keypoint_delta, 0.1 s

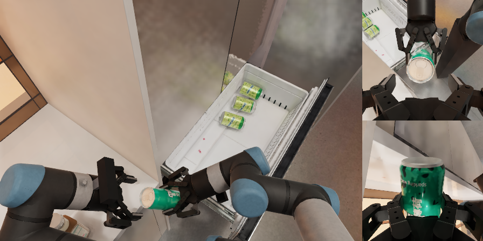R -45 771 224, -84 50 -20, 24 0 -97, 56. L -114 679 204, 60 79 15, 24 0 -97, 85. Camera 1152, 0 84 54, 100 0 0

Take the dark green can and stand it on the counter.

R500500500506500475494500524 L510513503497499514504500485
